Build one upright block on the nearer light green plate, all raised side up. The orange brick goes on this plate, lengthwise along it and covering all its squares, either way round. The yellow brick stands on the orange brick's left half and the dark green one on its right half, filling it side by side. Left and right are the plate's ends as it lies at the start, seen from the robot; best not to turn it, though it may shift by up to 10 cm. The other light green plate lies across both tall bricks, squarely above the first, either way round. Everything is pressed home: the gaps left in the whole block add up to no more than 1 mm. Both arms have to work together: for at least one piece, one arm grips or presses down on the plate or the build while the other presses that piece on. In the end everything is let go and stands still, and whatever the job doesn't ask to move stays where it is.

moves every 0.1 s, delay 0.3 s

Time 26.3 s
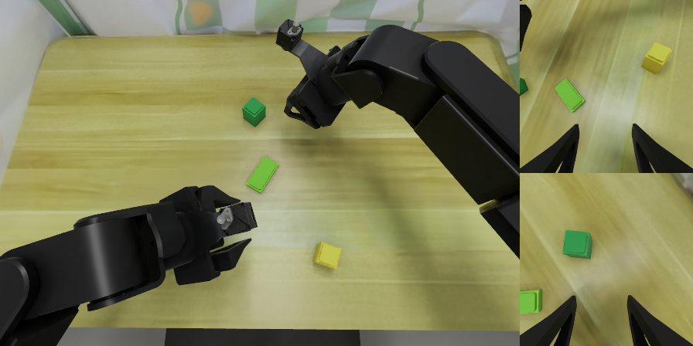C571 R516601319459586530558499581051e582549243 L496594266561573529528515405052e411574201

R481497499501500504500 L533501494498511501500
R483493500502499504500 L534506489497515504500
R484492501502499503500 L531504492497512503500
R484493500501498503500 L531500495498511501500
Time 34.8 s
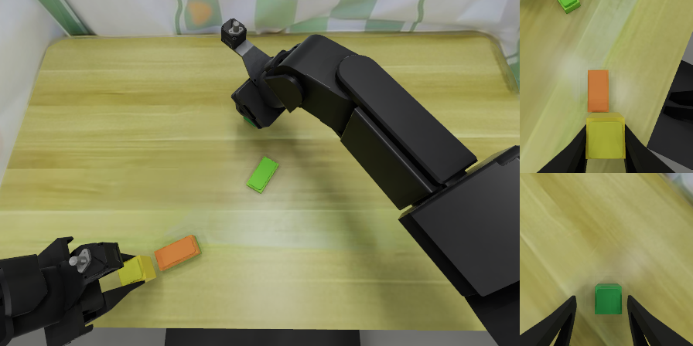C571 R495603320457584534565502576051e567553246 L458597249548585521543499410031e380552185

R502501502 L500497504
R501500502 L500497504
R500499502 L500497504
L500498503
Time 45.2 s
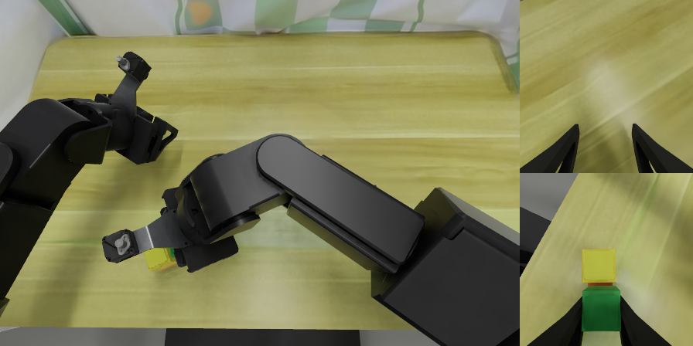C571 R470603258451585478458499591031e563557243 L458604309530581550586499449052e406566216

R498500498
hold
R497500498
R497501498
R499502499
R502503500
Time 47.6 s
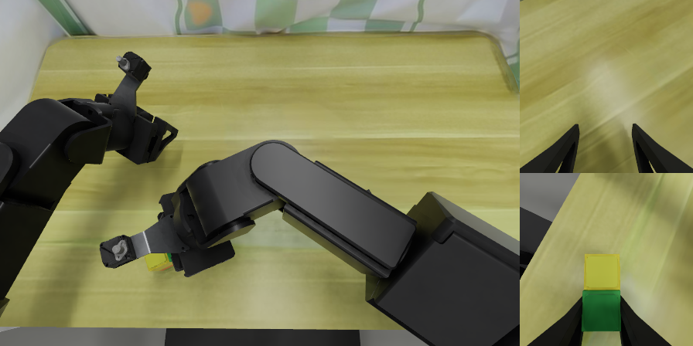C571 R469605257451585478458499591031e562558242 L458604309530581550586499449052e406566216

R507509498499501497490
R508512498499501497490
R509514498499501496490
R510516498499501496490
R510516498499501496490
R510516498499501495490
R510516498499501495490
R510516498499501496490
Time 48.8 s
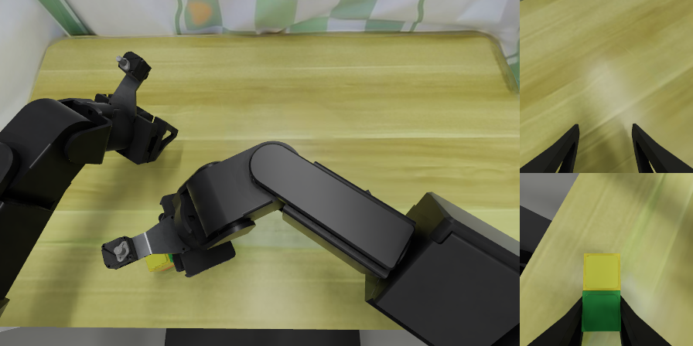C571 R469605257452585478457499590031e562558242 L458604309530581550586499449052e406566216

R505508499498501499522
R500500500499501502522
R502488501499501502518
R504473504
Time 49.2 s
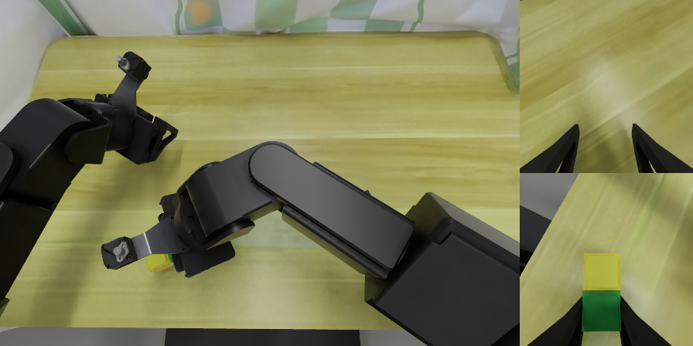C571 R469605257452585478458499591033e562558242 L458604309530581550586499449052e406566216

R506462506 L505495497
R510456511502500503500 L511490495
R509459511502500504500 L515487495
R519471504501501507500 L526492491
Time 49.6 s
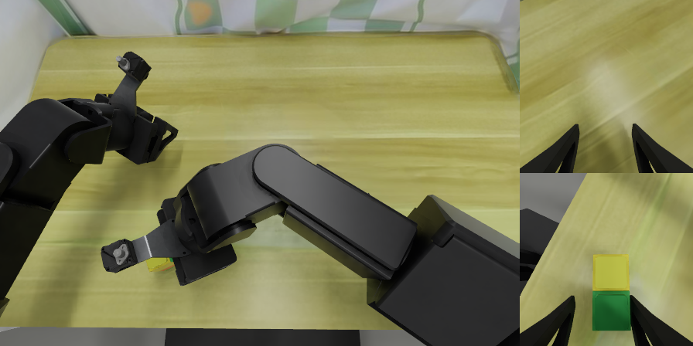C571 R470603255453585475458503591053e563558242 L457604309530582550586499449052e406566216

R530480496498501509500 L532497486
R538485494496501509500 L539501482
R537492492497501509500 L543506478499503499500
R533492491497501510500 L540508479
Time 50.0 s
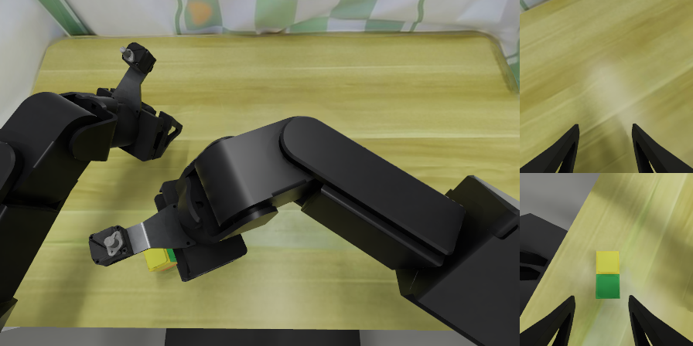C571 R475591256448582475458500591053e570554244 L462599308528581551587501451052e409567216

R534495490497501509500 L540507480
R536500492497501508500 L540509480
R536502493497502509500 L540511479
R531503495497502508500 L536511480
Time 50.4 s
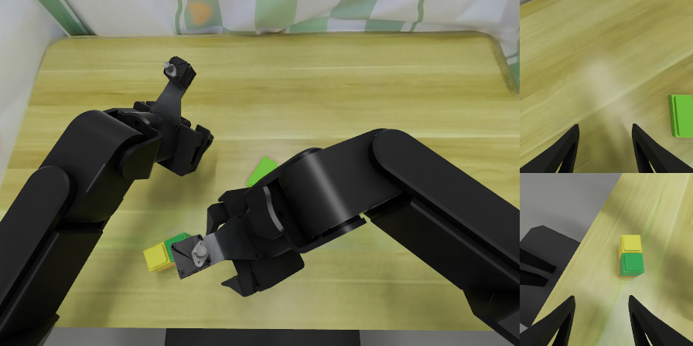C571 R488589251438573470457501590053e584556236 L476600303529581551587501450052e416572214

R527505496497502509500 L533512481
R522506499498502509500 L528510485
R520507500496503508500e512505481 L524510486
R513504502498503504500e512495494 L516510488
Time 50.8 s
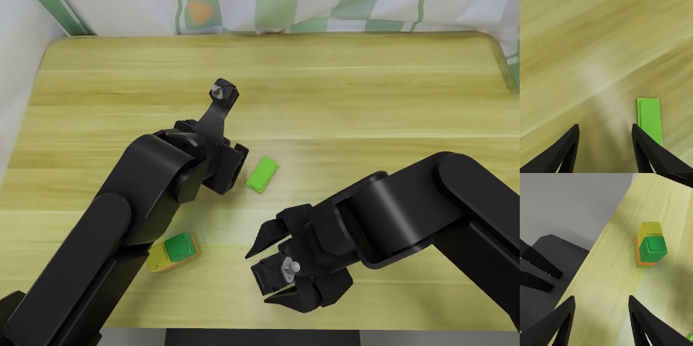C571 R500592247431563466456500590053e594559225 L489603297529581551587500450052e425575213

R513504505499502502500 L512511489
R510505503499500505500 L510513491
R505504505498503507500 L512514490
R499503503497503507500e503500497 L511514489
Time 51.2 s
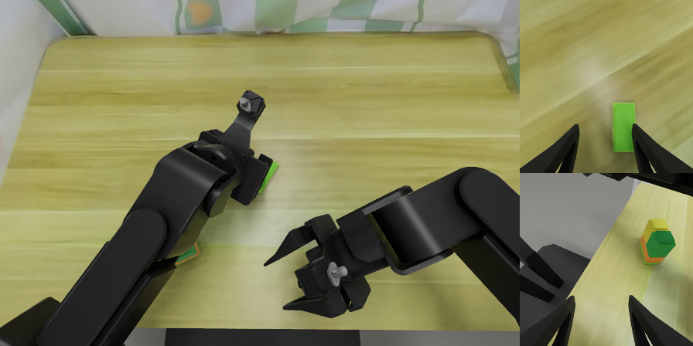C571 R506595244425555464457501590053e597562218 L496604294530580552586500449052e430577212

R497500501499501506500e507491506 L508513490
R505502502501499502500 L506514491
R509502506500501502500 L505515492
R504502505499501503500e508489508 L504516492
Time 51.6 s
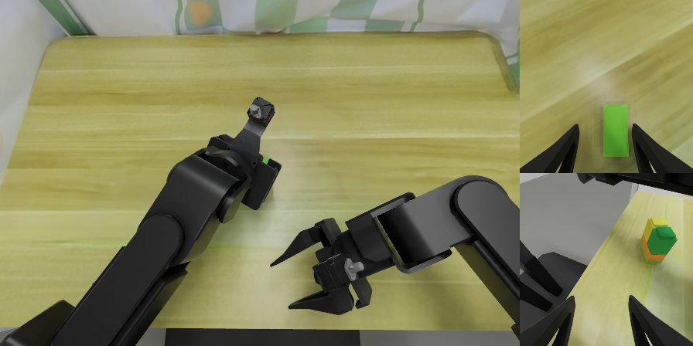C571 R507598244420546463458501591053e596564215 L499606293530580552586500449052e432578211

R503501506e510486512 L503514492
R508502503 L503511492
R506498505 L503509493
R503496504 L503508493
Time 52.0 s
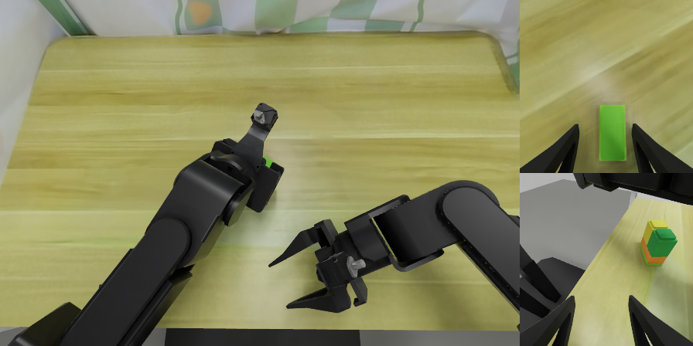C571 R507600244418542462458501591053e598562217 L500608293530580552586500449052e432578211

R503496504 L502508493
R503497504 L502506495
R502497504 L501503497
R500497502
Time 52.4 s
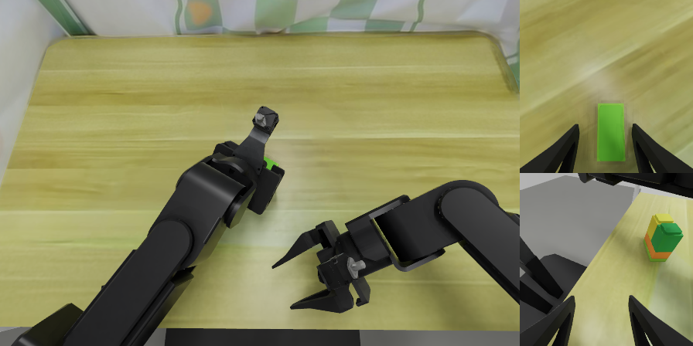C571 R508601244419543461458501591053e599560219 L501610292530581551586500449052e433578211

hold
hold
hold
L501503500
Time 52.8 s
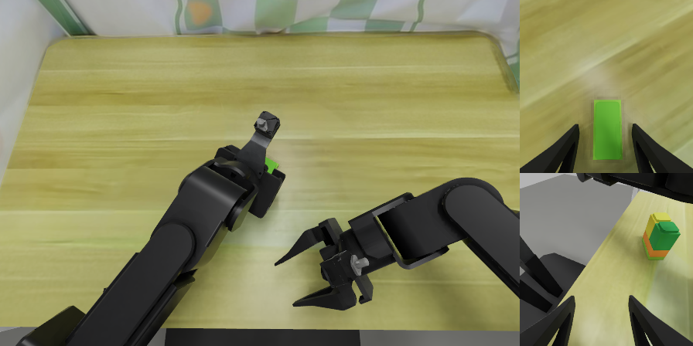C571 R509601245419544462458501591053e599559219 L501611291530581550586500449052e433579210

L502506501
L501509500
L500510499
L499510499
L499508499
L499506500
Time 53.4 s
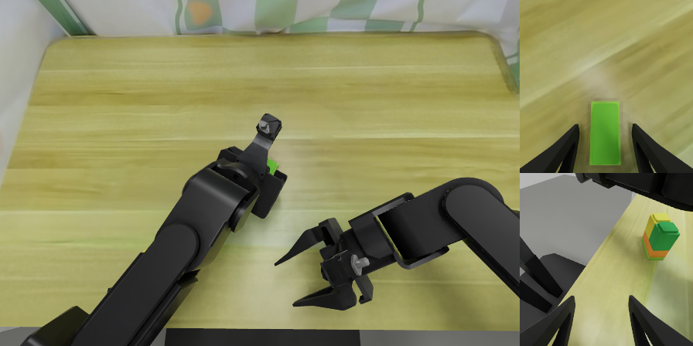C571 R509600245418544462458501591053e600559219 L502612291531581551586499449052e433579210

L500504500
L500503500
hold
hold
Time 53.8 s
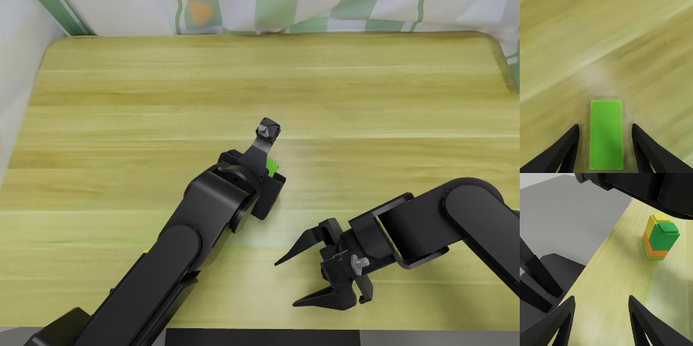C571 R509600245418544462458501591053e600559219 L501615291530581550586500449052e433579210

hold
L500501500500500500466
L500500500500500500466
L500500500500500500480
L500500500500500500489
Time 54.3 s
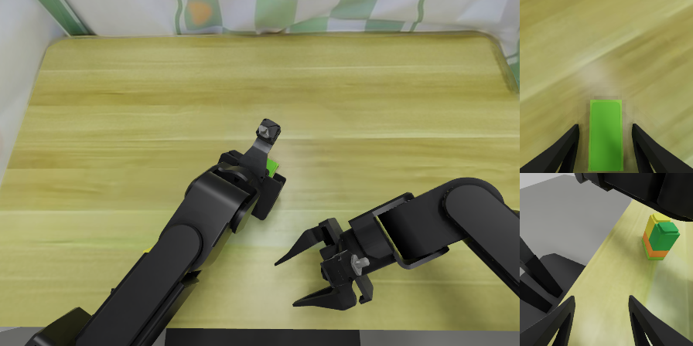C571 R509600245418544462458501591053e600559219 L501615291530581550586500449045e434579210

L500500500500500500489
L500500500500500500489
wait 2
L496491496500504500490
L492482491500508500490
Re506490509 L482474487501509500490
Re507487511 L471473484502508501490
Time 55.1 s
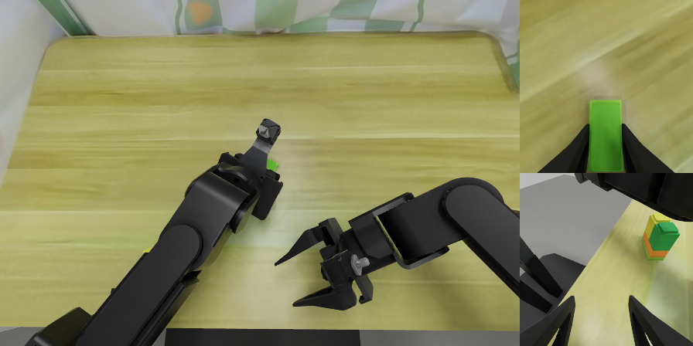C571 R509600245418544462458501591053e600559219 L502615291531581550585500448030e433579209

R504503498 L472476483502506500490
R497494500 L475476481502506499490
R493485502 L474474481503507499490
R491479504e505484515 L471474481503507500490
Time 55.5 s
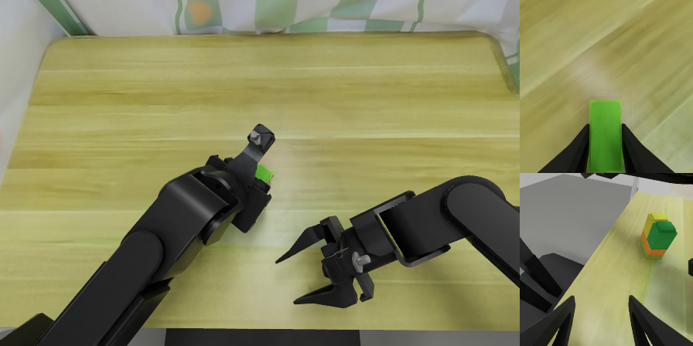C571 R509600246418544463459501591053e601556221 L497608284536582544578499437031e424577208

R483486515e495484525 L469476479502507501490
R480496520 L471475479502507500490
R473502523 L471475478502507500490
R464508519 L470477479503506501490
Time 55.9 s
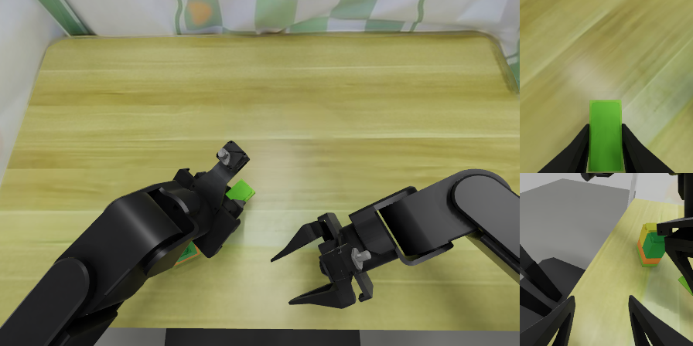C571 R507595247418543462459501591053e601555224 L489601275542582540571498429031e412574202

R464514519499499501500 L472478478503507500490
R468518519e466494528 L473478477502507500490
R479512513e480491521 L479484488502504501490
R481515510 L480484488502505501490
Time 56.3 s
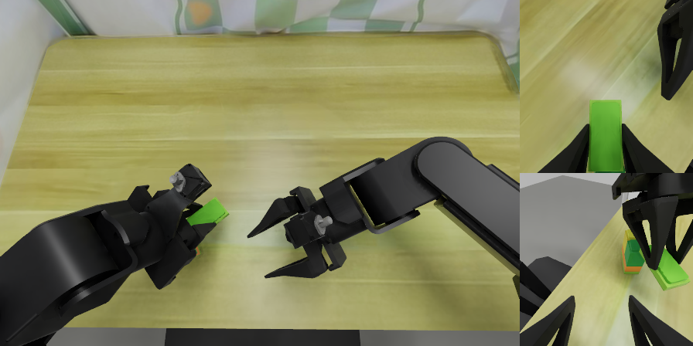C571 R498596255418543462458499591053e593553233 L480594266546581535563498422031e400569197

R475520510 L479482482501507500490
R467522509 L472482479502507501490
R465518502 L471485480502507502490
R472517500 L477486481502508501490
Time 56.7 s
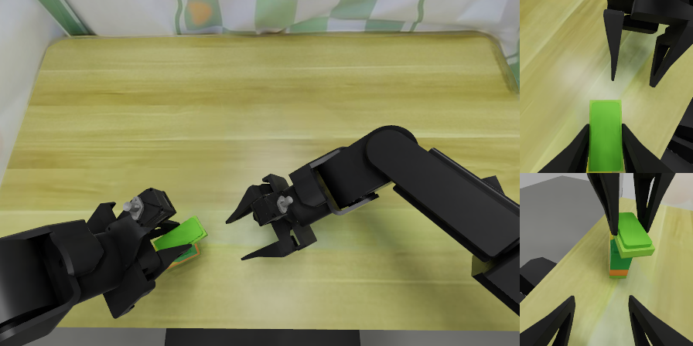C571 R490601260418543462458500591053e583553239 L474590259550581531555498417031e391562193

R479516497 L481488485502507501490
R482513495 L489497496501504501490
R484511493 L497503503
R486511491 L501506507
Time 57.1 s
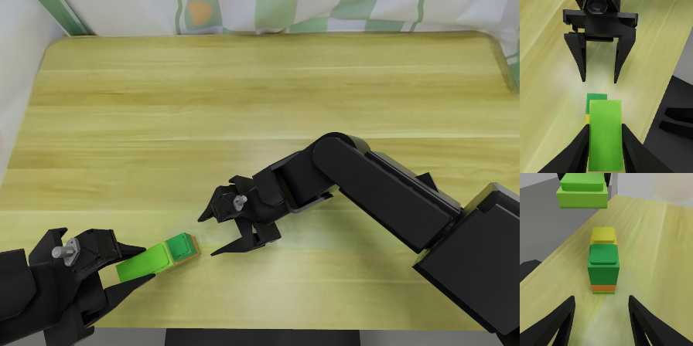C571 R478607261418543462458500591053e572555243 L465586251552581526546499411031e381553188

R488511492 L502508507
R492508494 L503503506
R492507495 L502501506
R492507495 L501502507
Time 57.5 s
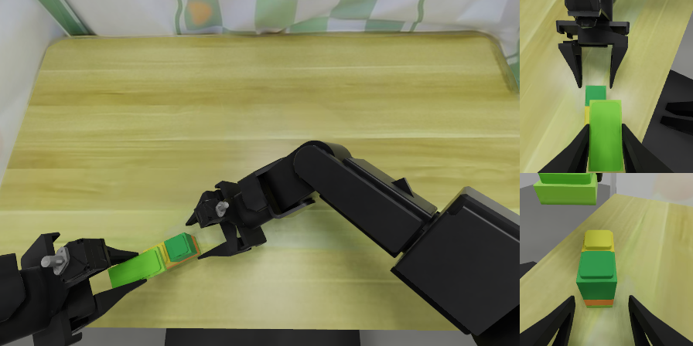C571 R473609260418542462458500591053e568556243 L463588250553581525544499410031e379551187

R490508494 L502503507
R490507494 L502503507
R493506496 L501500505
R496505497 L500498505
